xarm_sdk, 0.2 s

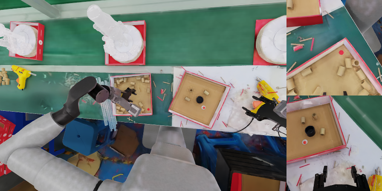R 298 -296 118, 31 56 -77, 87 -49 -1, 54. L 237 248 53, -13 -31 -94, -94 35 1, 39. Camera 324 51 762, -9 19 -98, 14 -97 -20
right.set_servo_cartesian([298.2, -296.1, 118.0, -179.5, -39.6, 60.6])
right.set_gripper_position(648)
left.set_servo_cartesian([236.9, 248.4, 53.1, 179.2, -19.6, -110.3])
left.set_gripper_position(467)

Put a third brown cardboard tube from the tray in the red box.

right.set_servo_cartesian([298.1, -295.9, 117.8, -179.5, -39.6, 60.6])
right.set_gripper_position(658)
left.set_servo_cartesian([226.9, 235.3, 67.1, 179.8, -22.1, -122.5])
left.set_gripper_position(470)
